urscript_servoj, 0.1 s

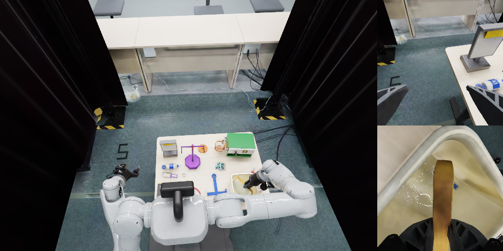R joints 91 -13 -138 -99 -120 -17 -48, 221 -401 136, -4 42 -91, -64 68 34, 16. L joints 119 -78 -123 -132 1 49 -46, 353 315 227, 77 -19 -61, -23 -97 1, 79. Camera -155 -43 1414, 56 -1 -83, -5 -100 -2
servoj([1.5814, -0.2334, -2.4102, -1.7196, -2.0927, -0.3032, -0.8458]) # right
rq_move(203) # right
servoj([2.0746, -1.3591, -2.1441, -2.3063, 0.0207, 0.8612, -0.8006]) # left
rq_move(0) # left

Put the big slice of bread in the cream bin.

rq_move(92) # right
